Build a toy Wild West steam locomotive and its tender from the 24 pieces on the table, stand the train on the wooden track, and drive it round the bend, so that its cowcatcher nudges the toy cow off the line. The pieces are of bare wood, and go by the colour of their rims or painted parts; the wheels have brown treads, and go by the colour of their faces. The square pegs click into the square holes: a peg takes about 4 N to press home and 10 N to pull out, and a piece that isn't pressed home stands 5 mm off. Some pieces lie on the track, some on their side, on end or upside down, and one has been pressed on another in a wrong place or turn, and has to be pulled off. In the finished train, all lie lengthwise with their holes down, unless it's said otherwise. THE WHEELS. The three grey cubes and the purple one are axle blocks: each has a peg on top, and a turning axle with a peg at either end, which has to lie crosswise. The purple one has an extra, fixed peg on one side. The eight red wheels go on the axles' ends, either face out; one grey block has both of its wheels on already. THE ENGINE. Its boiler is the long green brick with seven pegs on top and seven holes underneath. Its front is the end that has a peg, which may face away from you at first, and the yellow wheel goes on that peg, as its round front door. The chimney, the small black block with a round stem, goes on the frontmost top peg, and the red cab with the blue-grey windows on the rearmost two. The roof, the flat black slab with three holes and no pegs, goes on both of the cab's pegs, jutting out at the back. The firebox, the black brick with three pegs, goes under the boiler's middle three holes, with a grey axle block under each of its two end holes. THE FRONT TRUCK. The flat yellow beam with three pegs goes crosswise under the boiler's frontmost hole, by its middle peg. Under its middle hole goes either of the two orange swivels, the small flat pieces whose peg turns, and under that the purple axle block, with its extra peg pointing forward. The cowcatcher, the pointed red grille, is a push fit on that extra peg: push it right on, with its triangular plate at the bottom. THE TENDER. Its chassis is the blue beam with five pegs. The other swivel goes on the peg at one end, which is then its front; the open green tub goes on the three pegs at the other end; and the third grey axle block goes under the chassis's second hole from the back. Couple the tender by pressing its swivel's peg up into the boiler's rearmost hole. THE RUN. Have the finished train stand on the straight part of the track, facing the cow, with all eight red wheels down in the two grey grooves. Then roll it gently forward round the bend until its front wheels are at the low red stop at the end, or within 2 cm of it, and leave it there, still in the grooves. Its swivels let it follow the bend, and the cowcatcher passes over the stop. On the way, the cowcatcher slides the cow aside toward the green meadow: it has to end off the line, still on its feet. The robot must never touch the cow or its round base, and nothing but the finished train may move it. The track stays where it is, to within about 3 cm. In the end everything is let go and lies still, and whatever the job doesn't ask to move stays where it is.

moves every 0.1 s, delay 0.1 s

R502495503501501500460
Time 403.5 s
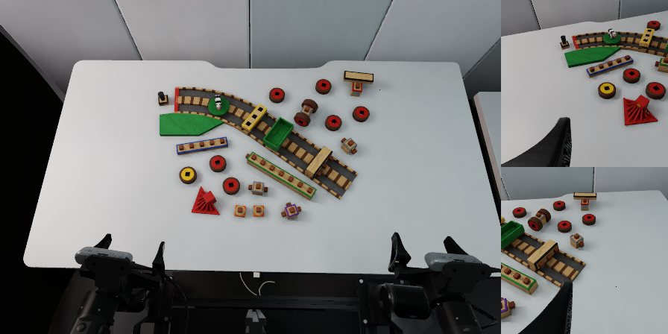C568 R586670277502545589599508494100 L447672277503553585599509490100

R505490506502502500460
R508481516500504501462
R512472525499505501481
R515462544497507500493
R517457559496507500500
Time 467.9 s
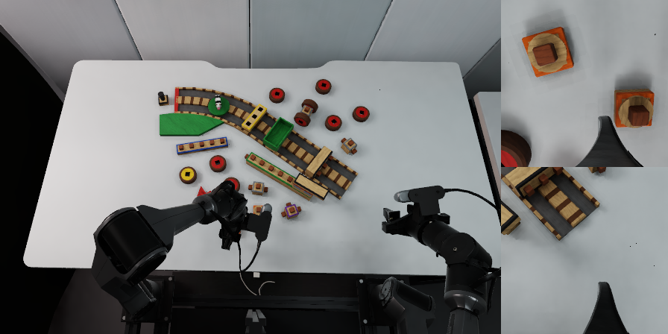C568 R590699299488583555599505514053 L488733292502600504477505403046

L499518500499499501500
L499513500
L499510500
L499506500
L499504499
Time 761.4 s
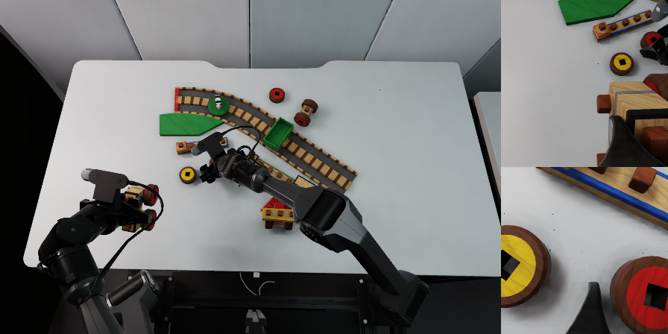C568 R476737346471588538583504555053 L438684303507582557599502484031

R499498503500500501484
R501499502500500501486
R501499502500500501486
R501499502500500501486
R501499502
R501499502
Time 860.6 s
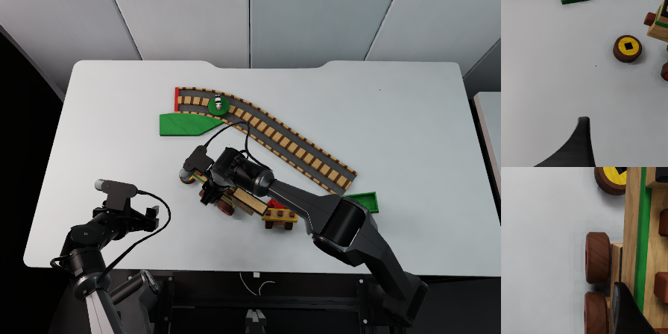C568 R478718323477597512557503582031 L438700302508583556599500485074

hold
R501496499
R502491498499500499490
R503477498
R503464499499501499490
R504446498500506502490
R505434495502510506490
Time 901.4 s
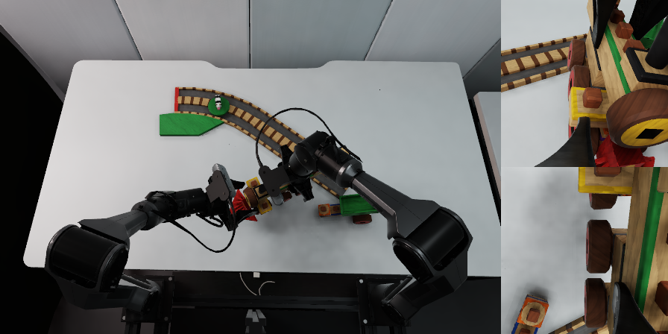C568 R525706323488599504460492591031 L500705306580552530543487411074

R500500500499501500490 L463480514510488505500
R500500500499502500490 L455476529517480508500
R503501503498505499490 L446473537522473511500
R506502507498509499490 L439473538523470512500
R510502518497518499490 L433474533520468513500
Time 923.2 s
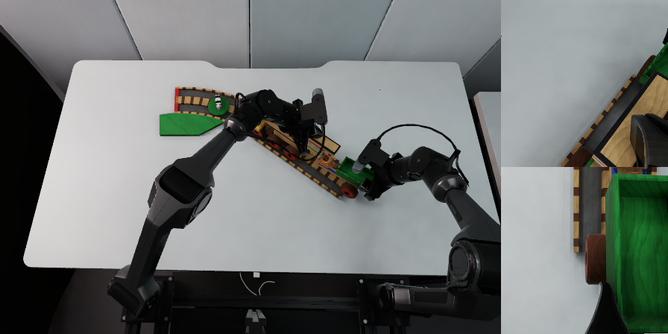C568 R580714325476595517564503577052 L546698346570570510511504401000

R499506498
R499506498
R500506498
R500506498
R500505498
R500502499
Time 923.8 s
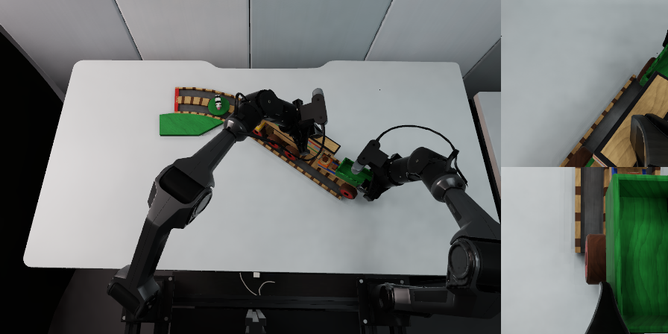C568 R579715325475596516564504577052 L546698346570570510511504401000

hold
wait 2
R498500503 L500502500
R495500505500501500490 L500504499500501501500
R492499508 L500504499
R489498510 L500503499
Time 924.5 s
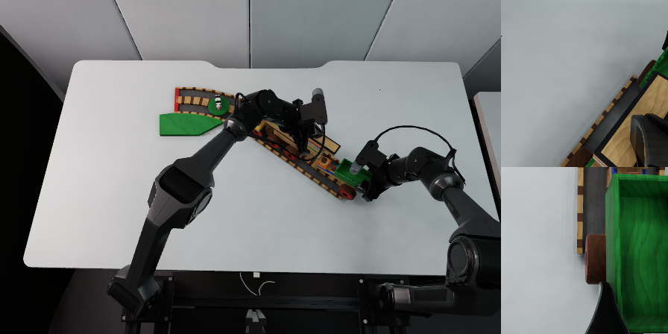C568 R578716326475596515564504577052 L546698346570570510511504401000

R488498511 L499503499
R488498511501499500490 L499503499
R492499508 L499504500
R496499506502500501490 L500503499
R499499503 L499503500
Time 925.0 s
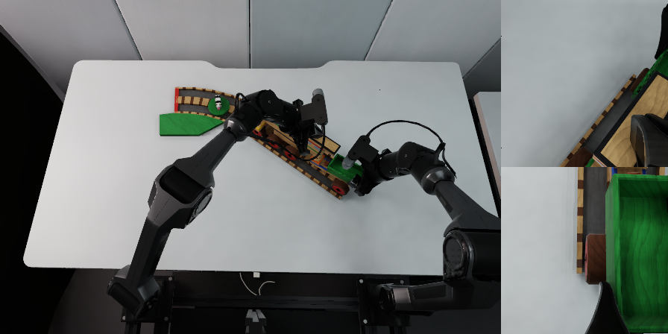C568 R574716329475595516563504577052 L546699346570571510510504401000

R501499502502501502490
hold
hold
R501498500
R501498500
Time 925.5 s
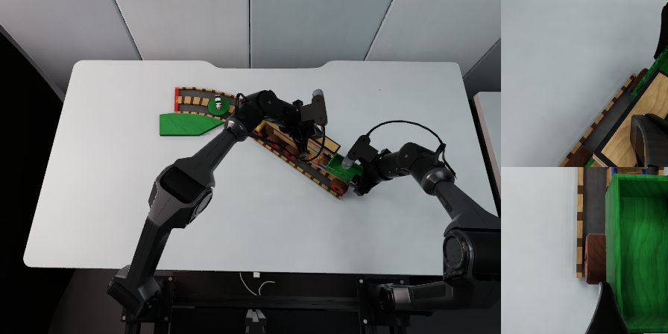C568 R574716329473595517563504577052 L546699346570571510510504401000

R501498500
R501498500
R501498501
R500498501
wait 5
R500500501
R500500502500501501490
hold
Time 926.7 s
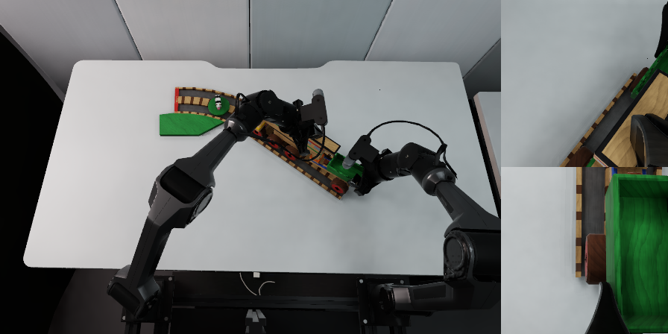C568 R574716329473595517564504577052 L546699346570571510510504401000

R500500502501500501490
hold
R501501501502499502490
hold
hold
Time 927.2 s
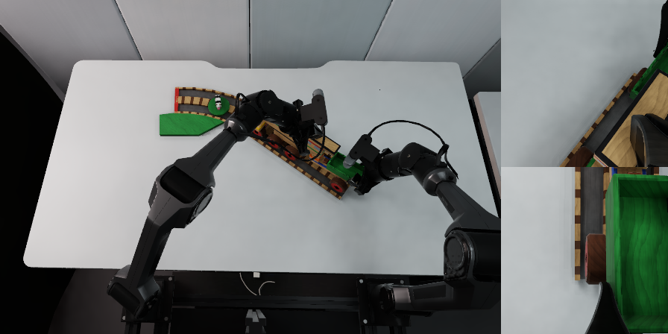C568 R574716329471594519564504577052 L546699346570571510510504401000

hold
R500501500501500501490
R500502500
R500501499501500502490
hold
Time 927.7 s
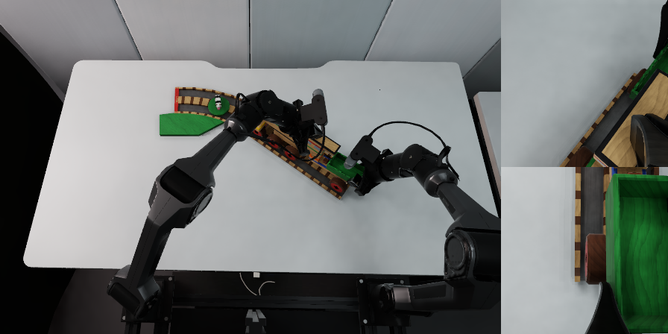C568 R574716329470593520564504577052 L546699346570571510510504401000

R500500499502500502490
R500500499502500502490
R500501499502500503490
hold
hold
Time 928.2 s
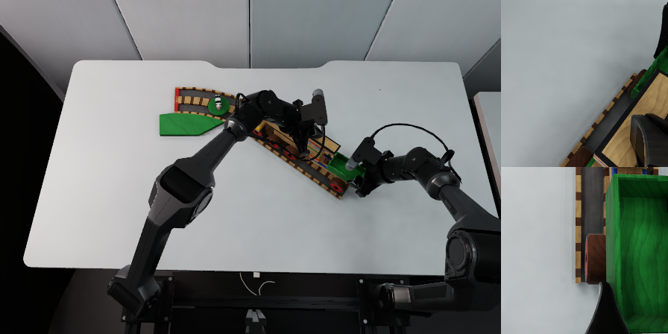C568 R574717329467592522564504577052 L546699346570571510510504401000

hold
hold
hold
R500501500503500503490
R500502501505501507490
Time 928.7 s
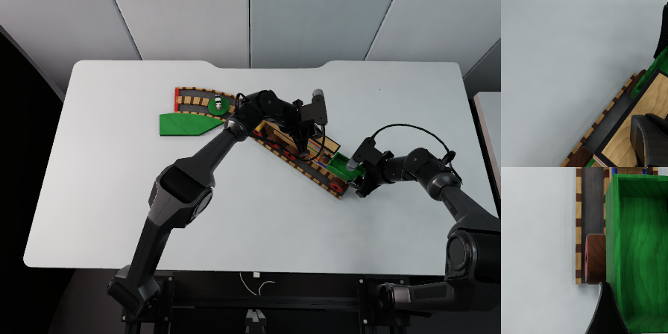C568 R574717329466591523564504577052 L546699346570571510510504401000

R500505498505500506490 L499506499499500502500
R501507497503499505490 L497512498499501504500
R502513492499497501490 L494517497498501505500
R505520487496496497490 L494519497498501505500
R509529479492494494490 L492524497498501506500
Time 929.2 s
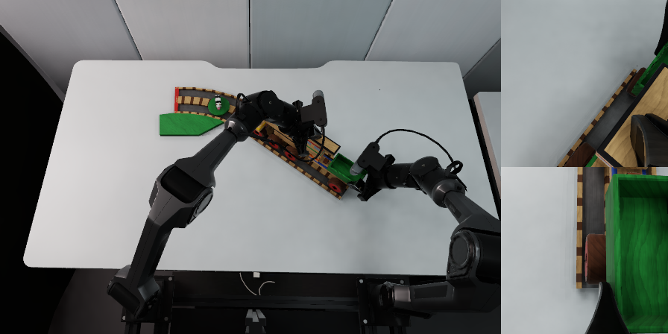C568 R575718328461588527563504578052 L546700346569572510509505401000

R513539472490491491490 L491528496497502507500
R512537473490491491490 L492526496497502507500
R512534476491492492490 L493525495497502506500
R505514490496497497490 L497515497497500503500
R498497504501502502490 L500505498498499500500
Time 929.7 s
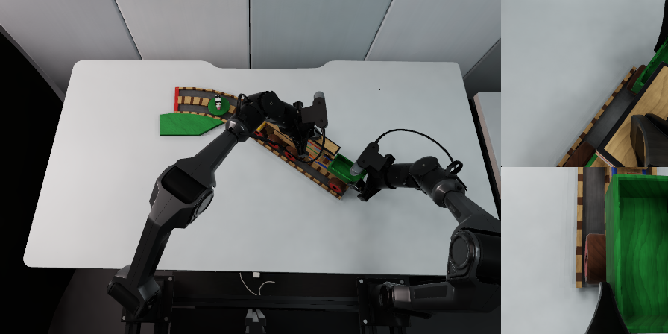C568 R575718328461588527562503578052 L546701345568573510508506400000

R498499503500502503490 L502499499498499498500
R499499502500502502490 L504492500499498496500
R499499502 L503493500499498497500
R499499502 L502495500499498498500
R499499502 L501497500
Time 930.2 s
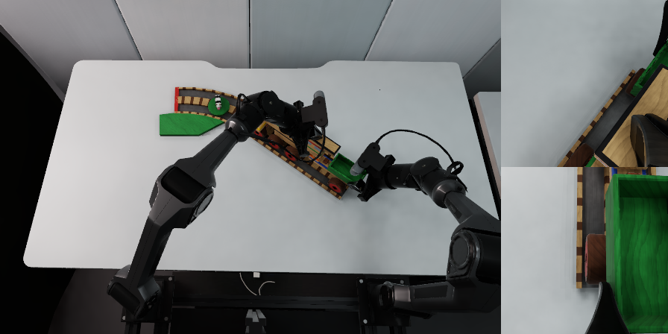C568 R575718328461588528563504578052 L546700345569572509509505400000

R499499502 L501497500
R499499502 L501497500
R499499502 L501497500
R499499502 L501497500
R499499502 L500498500
R499500502
hold
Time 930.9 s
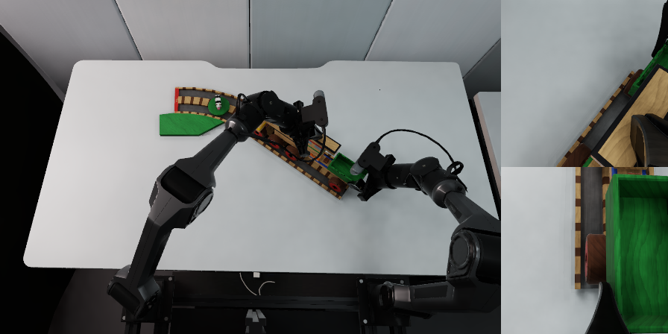C568 R575718329461587528563504577052 L546699345569572509510503401000

hold
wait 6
R500498501
R500498501501500501490
R500502498499499500490 L498506500500501502500
R501506495498498499490 L497512499499502503500
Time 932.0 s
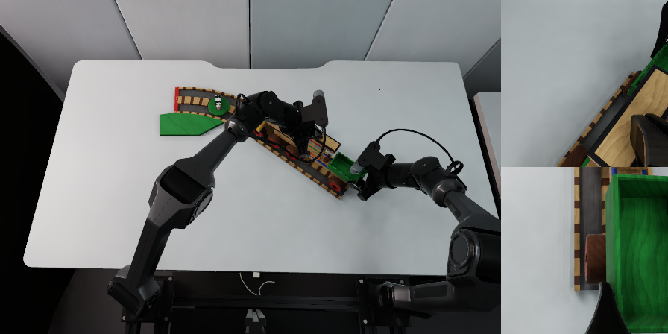C568 R575718329460587528564504577052 L546699345569571510510504401000

R505516487496496496490 L495517498499502505500
R508526480493493493490 L493523497498503506500
R513538470490489489490 L492526496498503507500
R518549459487486486490 L491530495498504508500
R517547460488487488490 L492528495497503508500
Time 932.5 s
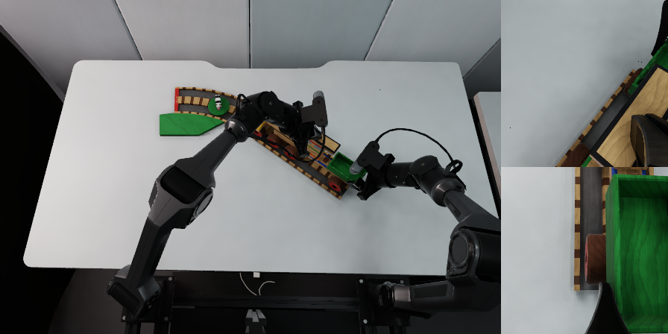C568 R575718329461588527563503578052 L546700345569572510509504401000

R517543464490488489490 L492527496497503507500
R507520482495495496490 L495516498498501504500
R498497500501502503490 L499506500498500501500
R498497501501502503490 L501500501499500499500
R498499499500502503490 L503493501499499497500
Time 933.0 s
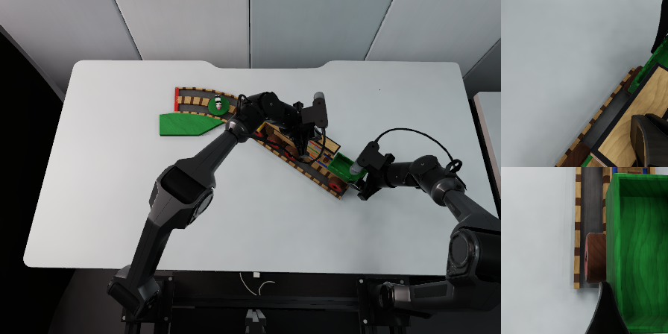C568 R575718329461588527563504578052 L546700345568572510509505401000

L503494500
L502497500
R501500498
R501500498
hold
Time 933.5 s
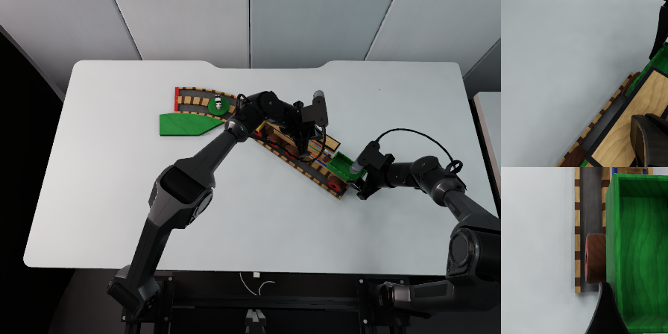C568 R574718329460587528564505577052 L546699345570571509510503401000

hold
hold
hold
hold
hold
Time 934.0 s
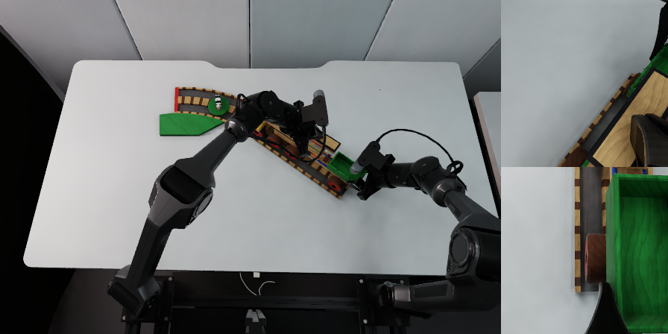C568 R575718329460587528564505577052 L547699345570571510510504401000

hold
hold
hold
hold
hold
hold
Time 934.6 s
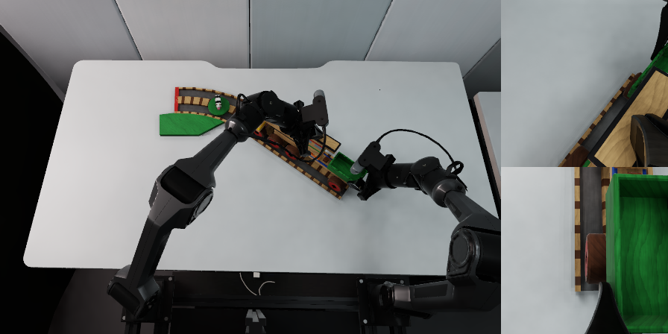C568 R575718329460587528564504577052 L547699345570571510510504401000

hold
R499499501
R499497502501500500490
R500502498500499499490 L498506499500501502500
R501507495498499498490 L496512498500501504500
R505518488495496496490 L494517498499502505500
R508528481493493493490 L493522497499502506500
R514540471490489489490 L492525496498503507500
R519553460487485485490 L490529496498503508500
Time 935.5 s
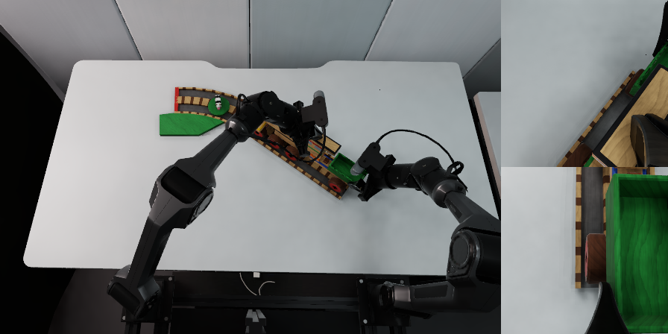C568 R575718328461588528563504578052 L546700345569572509509504401000

R518551462488486486490 L491527496498503508500
R516546465489487488490 L492525497498502507500
R505521485495496497490 L495515499499501504500
R495496504501504505490 L499506500499500501500
R495496505501504505490 L501499501500499499500
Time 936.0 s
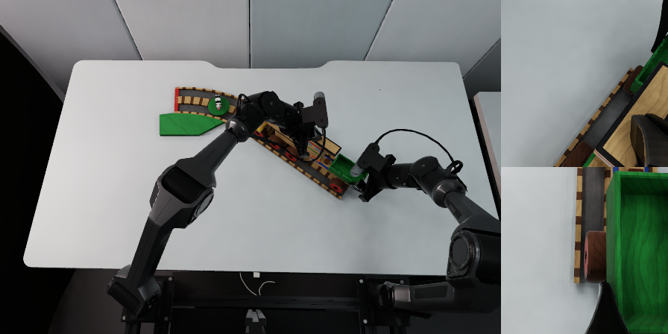C568 R575718328462588527562502579052 L546700345568573509508504400000

R495498503500503504490 L503493502500498497500
R497499503 L503494501500498497500
R498499503 L502495501
R498499502 L501496501
R498499502 L500497501
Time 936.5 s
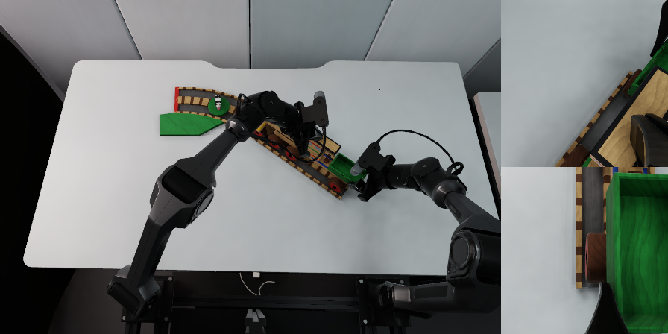C568 R575718328461588528563504577052 L546700345569572508509503400000

R498499502 L500497501
R498500502 L500497502
R498500502 L500497501
R499500502 L500498500
hold
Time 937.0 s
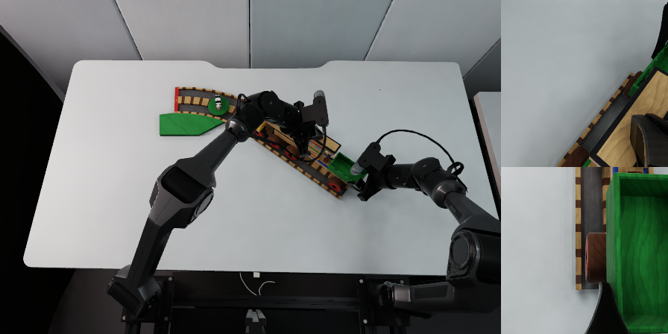C568 R575718328460587528564504577052 L547699345570571509510503401000

hold
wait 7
R500500499 L499497498499501501500
R500501498 L497494496498501502500
R500501498499500500514 L493481500498499501500
R500501498499500500509 L490470505500498500500
